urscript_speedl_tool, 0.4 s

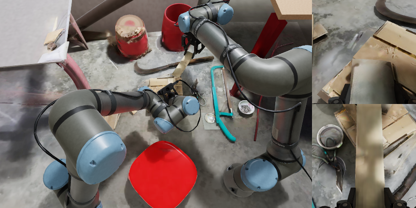R 176 808 721, -19 93 -32, -86 -1 51, 43. L 13 925 505, -41 74 53, 79 0 61, 65. Camera 999, -1 89 46, 100 1 0

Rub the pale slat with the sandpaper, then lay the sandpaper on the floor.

speedl(in_tool([0.000, 0.000, 0.000, 0.00, 0.00, 0.00]), a=5) # right
rq_move(246) # right
speedl(in_tool([0.023, 0.001, -0.022, 0.00, 0.00, 0.00]), a=5) # left
rq_move(182) # left
